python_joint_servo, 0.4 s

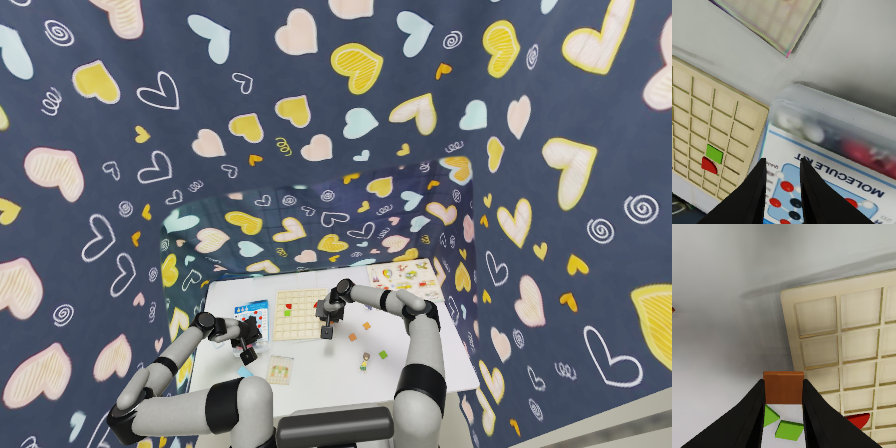R joints -66 17 -85 -71 -31 -24 -56, 442 -7 44, 3 1 -100, 20 98 2, 23. L joints -33 75 -46 -104 -52 -47 -28, 381 259 79, 14 -35 -93, -29 88 -37, 21. Camera -87 -1 1164, 67 -4 -74, -8 -100 -1
right.servo_j([-1.150, 0.298, -1.490, -1.243, -0.549, -0.412, -0.972])
right.gripper.move(0.023)
left.servo_j([-0.576, 1.313, -0.802, -1.823, -0.907, -0.814, -0.496])
left.gripper.move(0.021)

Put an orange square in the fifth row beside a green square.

right.servo_j([-1.116, 0.148, -1.438, -1.136, -0.591, -0.429, -1.007])
right.gripper.move(0.019)
left.gripper.move(0.022)
